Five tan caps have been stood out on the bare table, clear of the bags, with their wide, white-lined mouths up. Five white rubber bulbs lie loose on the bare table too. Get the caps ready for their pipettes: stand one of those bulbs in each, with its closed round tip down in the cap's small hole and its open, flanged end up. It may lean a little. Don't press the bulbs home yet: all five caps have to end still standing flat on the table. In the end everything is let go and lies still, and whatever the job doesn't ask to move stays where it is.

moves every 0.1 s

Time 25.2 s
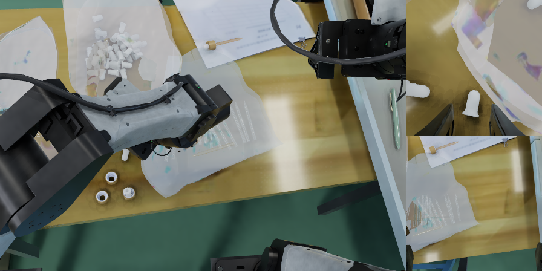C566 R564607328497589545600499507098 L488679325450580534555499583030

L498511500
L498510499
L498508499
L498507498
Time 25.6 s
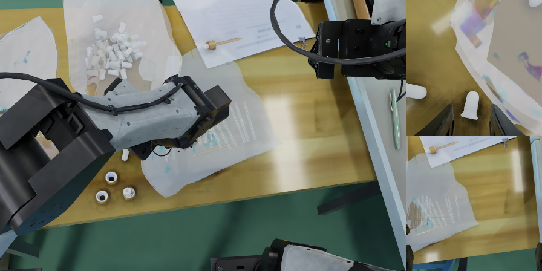C566 R564607328497589545600499507098 L488680325450580534555498584030

L498506498
L498506498
L498506498
L498506498
L498506498
L498506498
L498505498
L499504499
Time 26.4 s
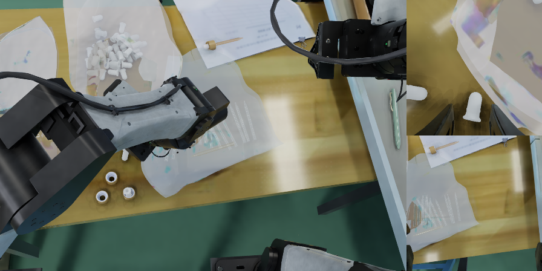C566 R564607328497589545600499507098 L488682325450580533555500583030

hold
hold
hold
hold
L500500500500500500478
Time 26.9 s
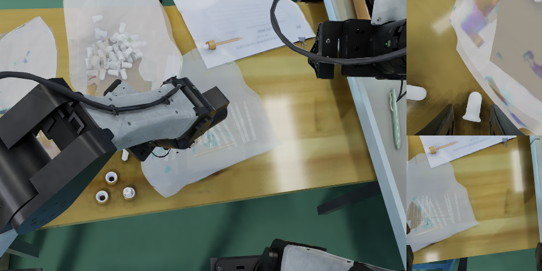C566 R564607328497589545600499507098 L488682325451580533556500583025

L500500500500500500478
L500493500500500500488
L500487500
L500482499497502498500
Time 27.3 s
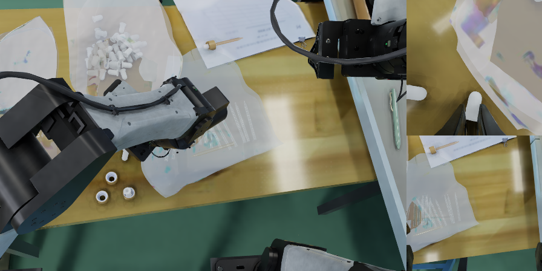C566 R564607328497589545600499507098 L488682325450580533556501583012

L500478499494505495500
L501471496490508491505
L501465494487511488500
L501465488485513486500
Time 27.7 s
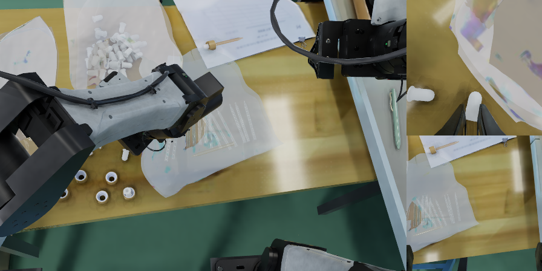C566 R564607328497589545600499507098 L487678325456586528560504580012

L501469483484514486500
L500475478483515487500
L501478475482515487500
L500480473482516486500
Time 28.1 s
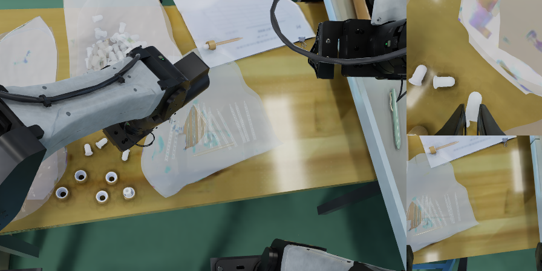C566 R564607328497589545600499507098 L487672320471594518570508571012

L500480472482515485500
L500482472483515485500
L501483472483515484500
L501486471483515484500
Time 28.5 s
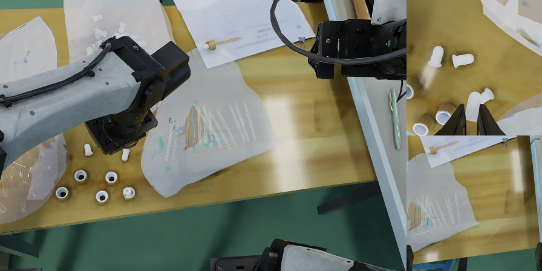C566 R564607328497589545600499507098 L485670312486599501581511558012

L501487472483515484500
L503487479488512488500
L504487481489511488500
L504488482490510488500
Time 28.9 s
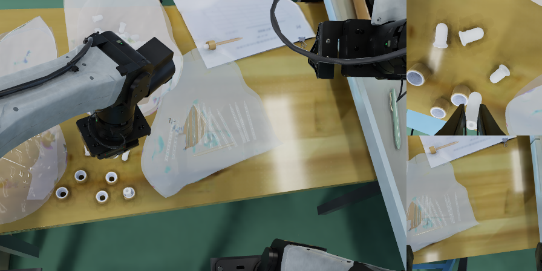C566 R564607328497589545600499507098 L485670307496599487588510547012

L502488483490509488500
L501488484490509488500
L502488486490510488500
L503489486490510488500
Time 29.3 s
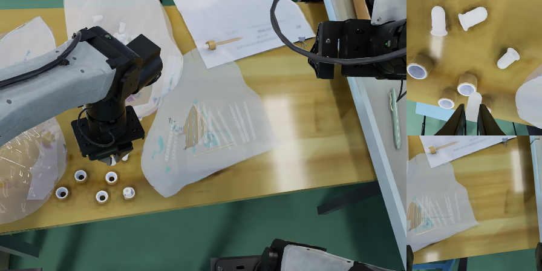C566 R564607328497589545600499507098 L484669304503597477592507539012

L503491487488511487500
L503494487485512486500
L503495490488509489500
L504494493492506492500
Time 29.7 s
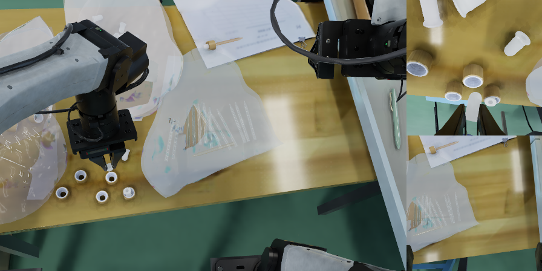C566 R564607328497589545600499507098 L483670301509593464595502530012

L506491495497504495500
L506490497499502496500
L505490499499501497500
L505491499
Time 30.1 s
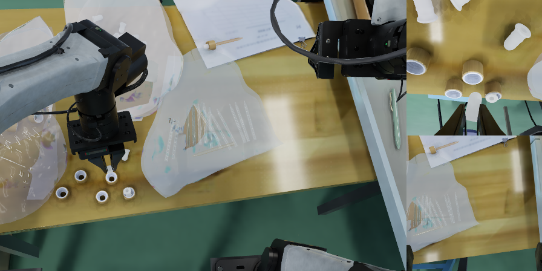C566 R564607328497589545600499507098 L483670300510592462596500527012

L505491499
L505492499
L505492499
L505492499
L505492499
L505492500
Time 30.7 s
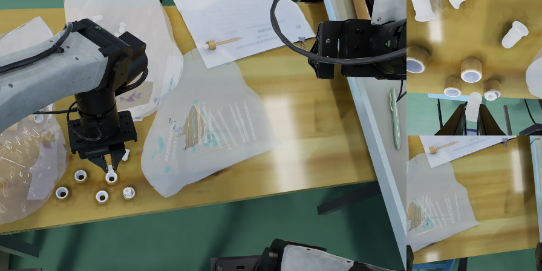C566 R564607328497589545600499507098 L484669300511592462596499527012

L504493499
L502495499
L501496498
L501496499
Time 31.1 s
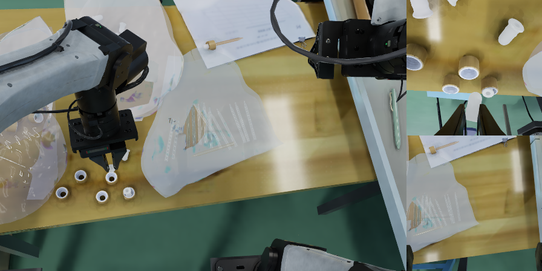C566 R564607328497589545600499507098 L484669300512592462596499527012

L502497499
L502497499
L502497499
L501497500
L501497500
L501497500
L502497500
L502497500
L501497500
L501498500
L501498500
L502499499
L503501498500500501500
L503502498500500502500
L503503498500500503500
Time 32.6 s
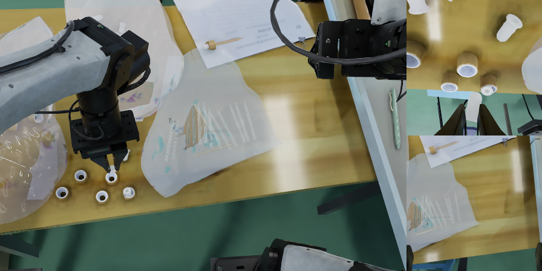C566 R564607328497589545600499507098 L485668300512592461596499527012

L502504500500499503500
L500504501500499503500
L499503501500499503500
L499502501
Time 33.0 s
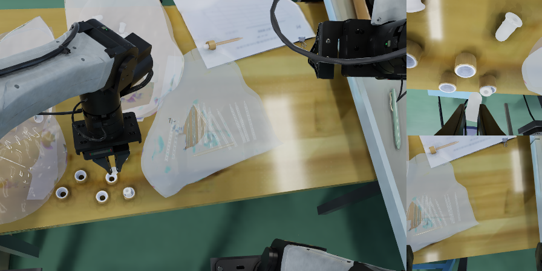C566 R564607328497589545600499507098 L485669299511591461597500526012

L499501501
L499502501
L499502501
L499502501
L498502501
L498501500
L499501500
hold
L497501502
L495501503500498502500
L495501503
L496501502
L496501502
L496502502
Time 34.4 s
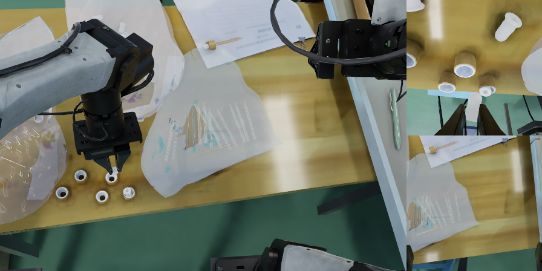C566 R564607328497589545600499507098 L486669299510591461596500526012

L497501502
L498501502
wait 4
L499505499499500501500
L499509497497500502500
L499513496495500503500
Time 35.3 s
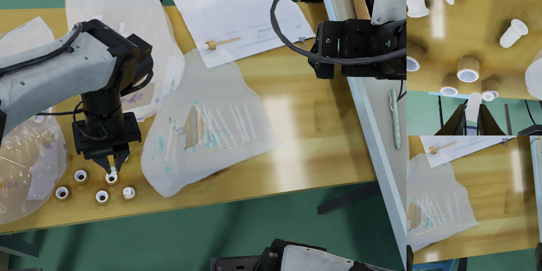C566 R564607328497589545600499507098 L485670300509591460596502527012

L498515495494500503500
L498514496495500503500
L498512496496500502500
L499509497497500502500
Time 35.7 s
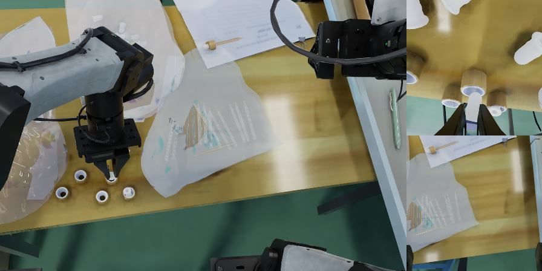C566 R564607328497589545600499507098 L484675298505589454596508527012

L499508497497500502500
L500505498
L500502498
L500500499500500500515
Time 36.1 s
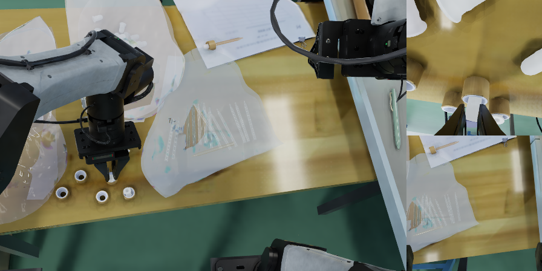C566 R564607328497589545600499507098 L484677298504588452596510527014

L500500499500500499515
L500499499500500499510
hold
hold
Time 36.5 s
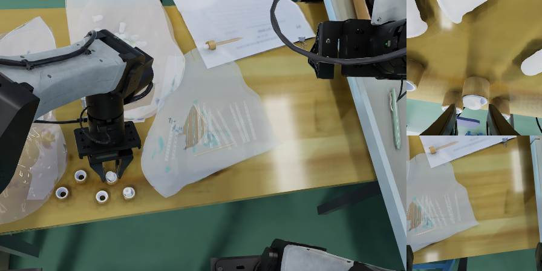C566 R564607328497589545600499507098 L484677298504588452596510527026

hold
L501494500502501498500
L502489502504501497500
L503484504506501496500
L504478505508501495500
L505476505509504495500
L505477504510508496500
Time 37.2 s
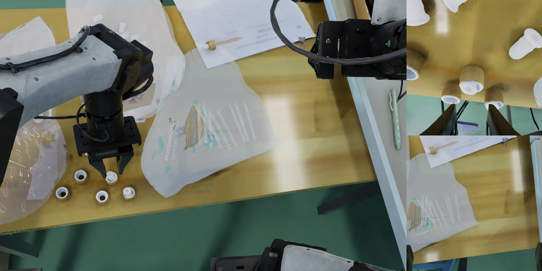C566 R564607328497589545600499507098 L484674299507590456596506527026

L506479509512513497506
L507479514515517498506
L509483521517519497500
L509487525518520498500
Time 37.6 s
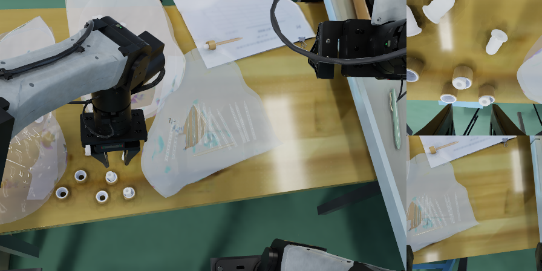C566 R564607328497589545600499507098 L486670303503594465599503517031

L508494525517520498500
L509500525517518498500
L509504523515516497500
L509503518512512497500
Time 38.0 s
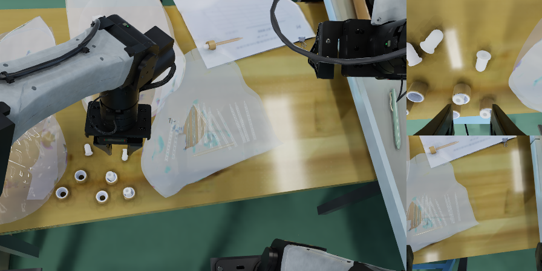C566 R564607328497589545600499507098 L487669308499597477600502502031

L508505515511511497500
L508506512510510498500
L507508510509510498500
L506509509509510498500
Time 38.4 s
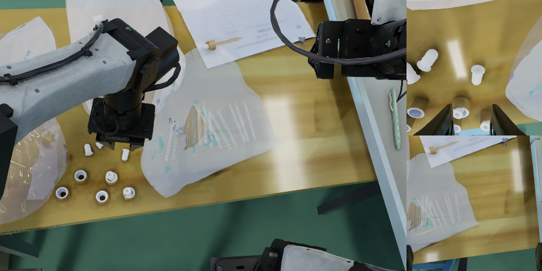C566 R564607328497589545600499507098 L488671311498599484600501494031

L506509509509509498500
L507509509509509498500
L507505508508508497500
L507502507507506497500
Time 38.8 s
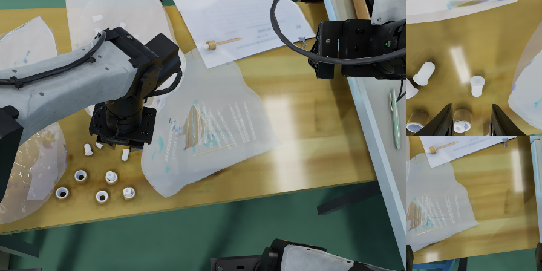C566 R564607328497589545600499507098 L488674312497599488599501489031

L506500506506504497500
L506499505505504498500
L505498504505504498500
L505498504504504498500
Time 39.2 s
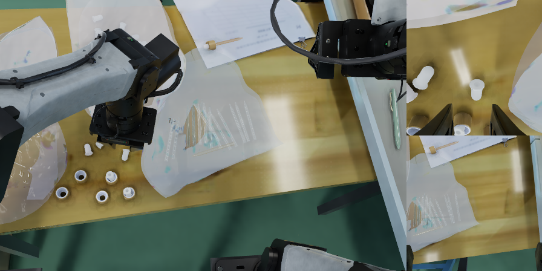C566 R564607328497589545600499507098 L488675313497599489599501488031

L505498504504503498500
L505498504504503498500
L505498504504503498500
L505498504504503498500
L505498504504503498500
L505498504504503498500
L505498503504503498500
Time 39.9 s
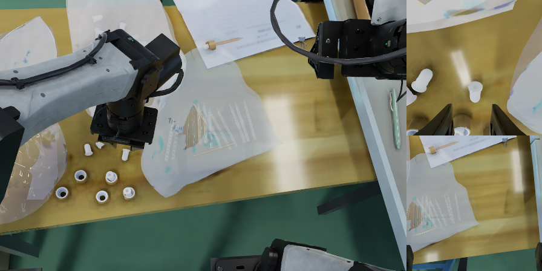C566 R564607328497589545600499507098 L489675313498599490599501487031

L503498502503502498500
L502497501
L501496502
L501495502
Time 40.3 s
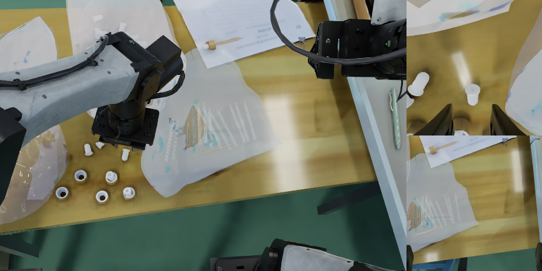C566 R564607328497589545600499507098 L489675313498600491599501485031

L501495501
L501495501
L501495501
L501495501
L501495501
L501495501
L500496501
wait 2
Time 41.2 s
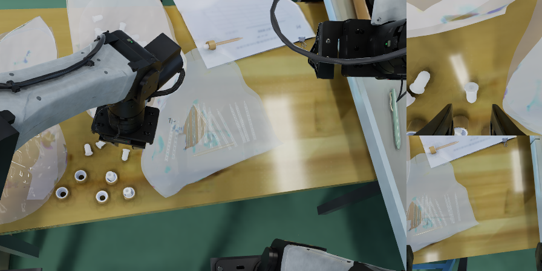C566 R564607328497589545600499507098 L490674314499600493599500485031

hold
hold
L499507500
L499512500
L500512500
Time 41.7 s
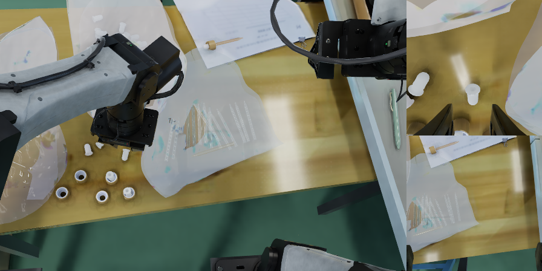C566 R564607328497589545600499507098 L489676313499600493599500485031

L501512501
L501513501
L500515500
L500513500
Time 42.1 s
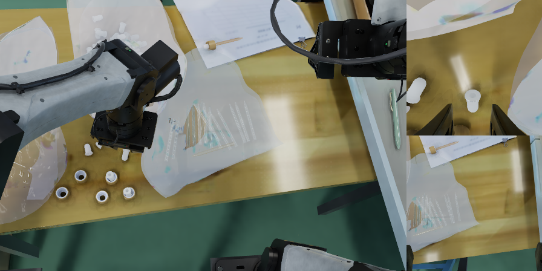C566 R564607328497589545600499507098 L489678313500600494599499485031

L501513501
L500515500
L499515499
L499515498498500502500
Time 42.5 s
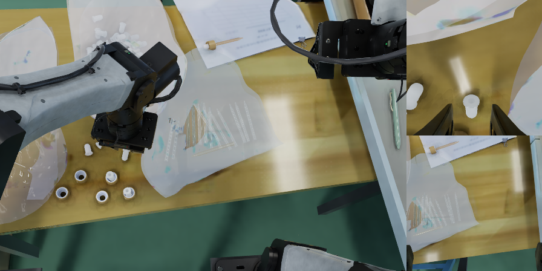C566 R564607328497589545600499507098 L490679314501600495599498485031

L499514499498500502500
L499514499497500502500
L498513498497500502500
L498513497497500503500
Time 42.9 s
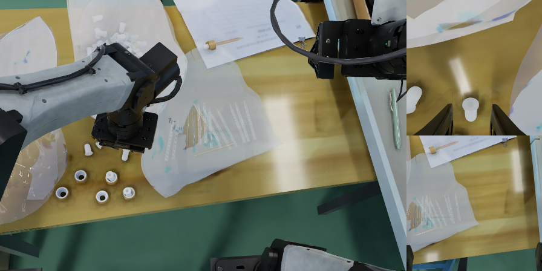C566 R564607328497589545600499507098 L490679314501600495599498485031

L499512497497500502500
L498512497497499502500
L498512497497499502500
L498512497497500502500
L499511498497500502500
L499511498497500502500
L499511498497500502500
L498511497497499502500
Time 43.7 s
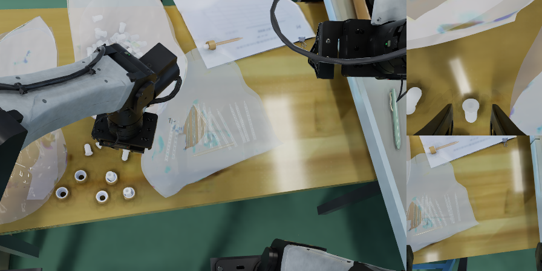C566 R564607328497589545600499507098 L490680314501600495599498485031

L499511497497499502500
L499509498497500502500
L499507498
L499507498
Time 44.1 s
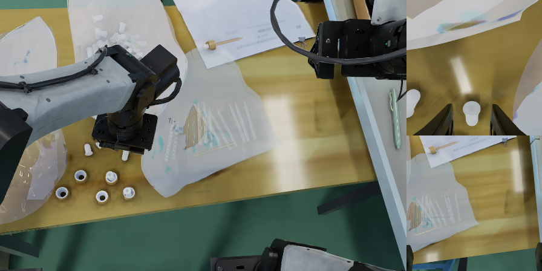C566 R564607328497589545600499507098 L489681314500600494599499485031

L499506499
L499506499
L500506499
L500506498
L500506499
L500506499
L500506499
L500505499
L500505499
L500504499
L500502500
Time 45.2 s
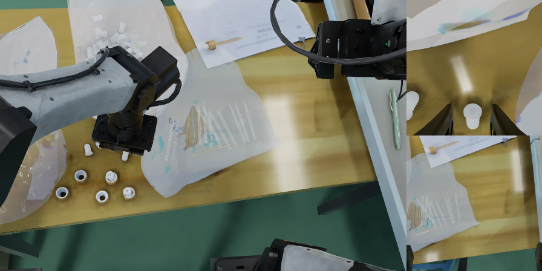C566 R564607328497589545600499507098 L489682313499600493599500485031

L500502500
L500501500500500500477
L500500500500500500477
L500493500500500500487
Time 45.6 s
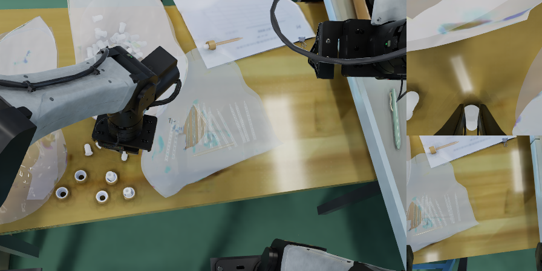C566 R564607328497589545600499507098 L489682313499600493599500485013

L500487500
L500479499505500499500
L500472499509500497500
L499463495517499495505
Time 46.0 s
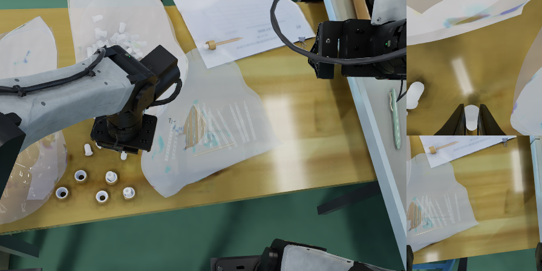C566 R564607328497589545600499507098 L489678312500600497599499484013

L497460491522499493500
L496463486525497492500
L496466486526496491500
L495473483527495491500
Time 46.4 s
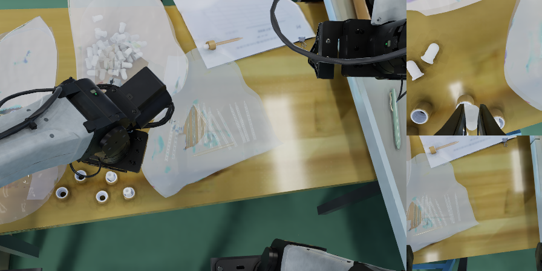C566 R564607328497589545600499507098 L486667304507598519598497481013

L495476482527495490500
L494481480528494490500
L493482480528493489500
L493486480529493488500
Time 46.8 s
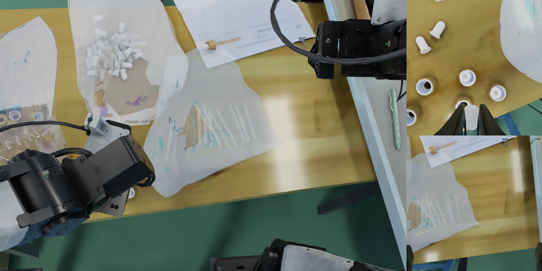C566 R564607328497589545600499507098 L483664293514590542597495477013

L492488481528492488500
L492492483528491487500
L493493487527490487500
L494493496521489488500
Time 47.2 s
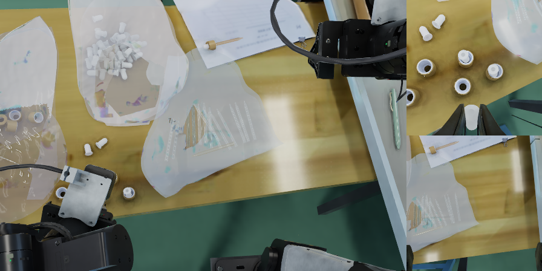C566 R564607328497589545600499507098 L481665282522576562596494473013

L495493500520489488500
L495494502519489488500
L496496498518492489500
L497495501515492490500
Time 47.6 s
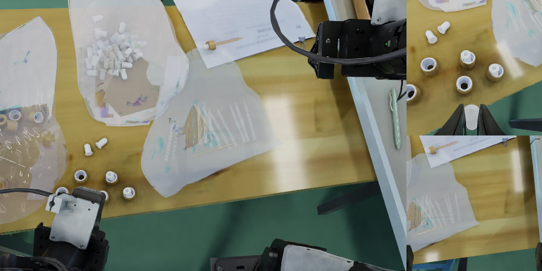C566 R564607328497589545600499507098 L479666280524564573597493475013

L497496504514492490500
L498498504513493490500
L498500503513495491500
L499500502513495491500
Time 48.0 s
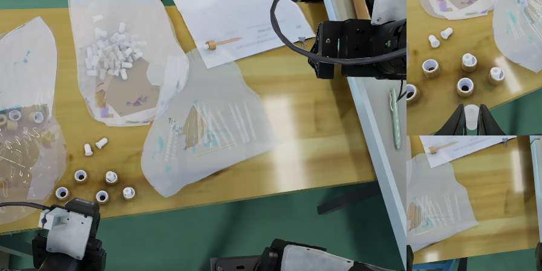C566 R564607328497589545600499507098 L479668279524555580597491477013

L499499503513496491500
L500496503510496492500
L500494504507496492500
L501493504505497493500
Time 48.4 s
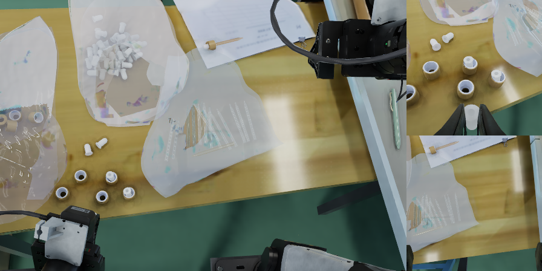C566 R564607328497589545600499507098 L479668279525548584597488478013

L500494504504497495500
L499495503503498497500
L499496503503498498500
L499496503503498498500
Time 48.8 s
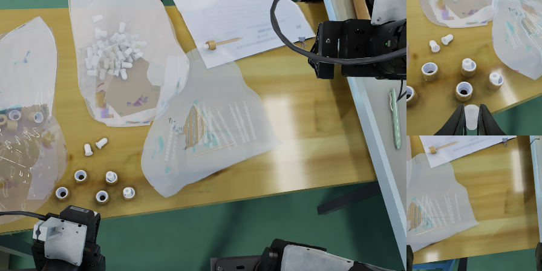C566 R564607328497589545600499507098 L479668279525547585597487478013

L499496503503498498500
L499496503503498498500
L499496503503499498500
L499496502503499498500
L499496502503499498500
L499496503503498498500
L499496503503498498500
L499496503503499498500
L499496503503499498500
L499496503503499498500
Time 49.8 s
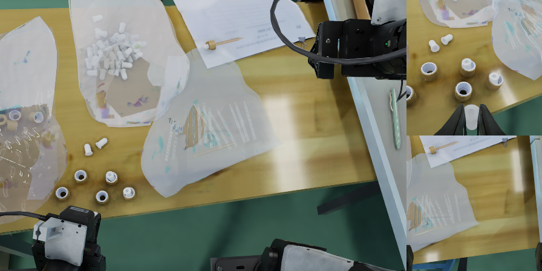C566 R564607328497589545600499507098 L479668279526547585597486478013

L499496503503499499500
L498495503503499499500
L498495503503499499500
L498496502503499499500
L498496502503499499500
L498495503503498499500
L498495503503499499500
L498495503503499499500
L502497513503498499500
L504499521503498499500
